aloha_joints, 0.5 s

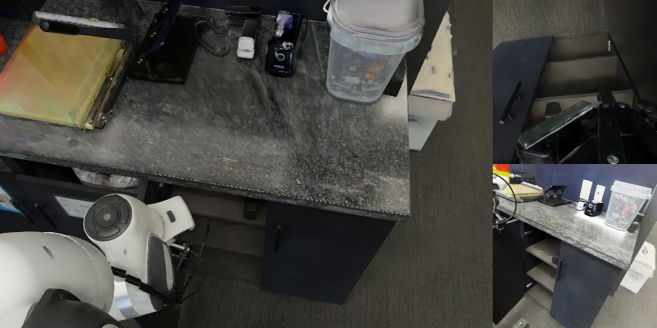R joints 49 36 -20 -128 8 175 29, 538 255 250, 26 -1 -96, 8 100 1, 0. Camera 228 6 1110, 54 14 -83, 24 -97 0
[0.849, 0.625, -0.340, -2.226, 0.145, 3.063, 0.502, 0.00]

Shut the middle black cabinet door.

[1.017, 0.619, -0.390, -2.160, 0.145, 2.918, 0.649, 0.00]
